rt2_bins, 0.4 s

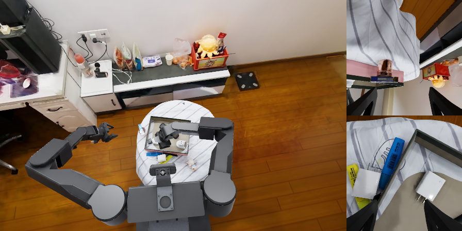R 335 34 97, -12 34 -93, 96 29 -2, 57. L 440 326 114, 29 -57 -77, 89 45 0, 64. Camera -14 -35 1238, 43 -3 -90, -8 -100 -1

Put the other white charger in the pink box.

0 107 130 128 111 131 214 93 128 128 128 128 128 128 88
